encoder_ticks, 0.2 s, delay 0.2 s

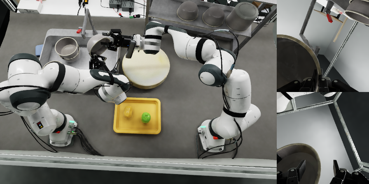R joints 32 41 20 -85 120 112 147, 431 222 420, -17 92 35, 36 -27 89, 60. L joints -53 7 -17 -144 82 71 3, 385 304 327, 79 59 17, -47 76 -44, 8. Camera -190 7 1220, 35 0 -94, 4 -100 1
2408,2514,2272,1079,3413,3328,3717,60,1440,2126,1857,410,2975,2859,2081,8

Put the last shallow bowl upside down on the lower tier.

2408,2514,2273,1079,3413,3328,3717,18,1440,2126,1857,410,2975,2859,2081,0
